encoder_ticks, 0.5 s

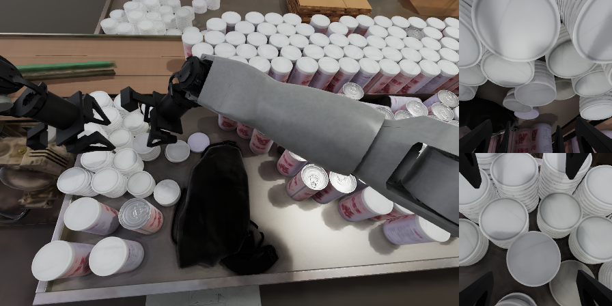R joints -49 -25 74 76 -18 -17 53, 565 98 93, -11 67 -73, 99 17 1, 74. L joints 70 58 -100 -99 -136 -34 -31, 540 185 124, 11 -39 -91, 96 28 0, 75. Camera 259 -60 550, 45 -9 -89, -8 -100 6
1489,1763,2895,2908,1849,1851,2649,74,2842,2710,911,923,495,1664,1700,75

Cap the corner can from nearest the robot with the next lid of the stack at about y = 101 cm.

1512,1780,2879,2877,1863,1883,2657,73,2842,2710,911,923,495,1664,1700,74
